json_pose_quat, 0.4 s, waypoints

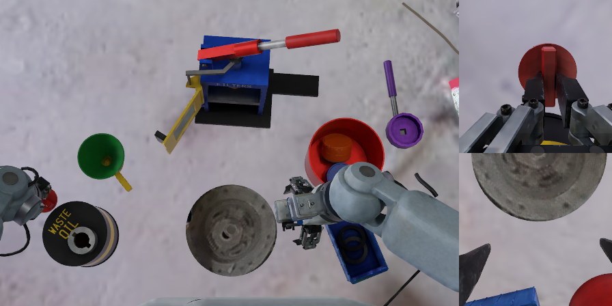R 228 -103 104, -5 29 -96, 99 17 0, 101. L 276 449 40, 7 10 -99, 81 -59 0, 12. Camera 127 26 1329, 19 0 -98, 0 -100 0
{"right": {"position": [0.228, -0.103, 0.104], "rotation": [0.114, -0.639, -0.755, -0.094], "gripper": 0.101}, "left": {"position": [0.276, 0.449, 0.040], "rotation": [0.029, -0.889, -0.453, -0.056], "gripper": 0.012}}

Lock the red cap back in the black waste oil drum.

{"right": {"rotation": [0.114, -0.638, -0.755, -0.095]}, "left": {"position": [0.276, 0.449, 0.090], "gripper": 0.000}}
